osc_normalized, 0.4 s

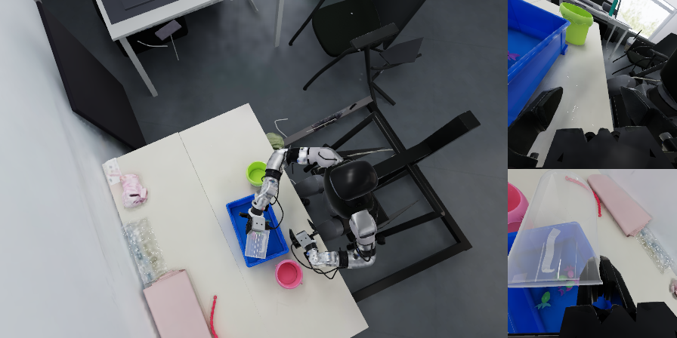R 391 4 172, 56 56 -61, 82 -44 36, 6. L 165 51 81, -2 -92 -40, -95 -12 30, 83. Camera 412 123 1427, -11 -28 -95, -94 35 0

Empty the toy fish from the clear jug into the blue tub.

[-0.161, -0.621, 0.164, -0.525, 0.309, -0.005, 1.00, 0.000, 0.000, 0.000, 0.000, 0.000, 0.000, -0.99]
